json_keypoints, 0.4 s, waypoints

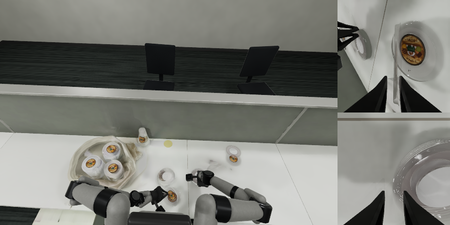R 349 -234 36, -1 0 -100, 100 0 -1, 23. L 252 -2 84, 33 -69 -65, -28 58 -76, 15. Camera -101 -22 1197, 69 3 -72, 6 -100 2
{"right": {"points": [350.1, -233.4, 156.3, 327.4, -234.0, 36.5, 370.3, -233.9, 36.0]}, "left": {"points": [212.5, 80.8, 162.2, 246.8, 8.6, 71.0, 256.7, -12.0, 97.8]}}

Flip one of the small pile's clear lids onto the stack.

{"right": {"points": [350.4, -231.3, 147.8, 332.8, -231.8, 27.7, 369.5, -231.3, 27.9]}, "left": {"points": [205.4, 102.1, 127.6, 238.5, 33.0, 32.3, 251.8, 5.4, 68.8]}}
